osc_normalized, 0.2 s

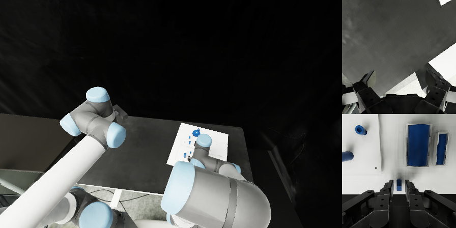R 330 -215 39, 0 0 -100, -27 -96 0, 21. L 335 247 307, 3 0 -100, -68 -74 -2, 85. Camera -127 -43 964, 70 1 -71, 3 -100 3

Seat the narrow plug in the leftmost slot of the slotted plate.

[0.003, 0.000, 0.000, 0.000, 0.000, 0.000, 0.55, 0.000, 0.000, 0.000, 0.000, 0.000, 0.000, -1.00]
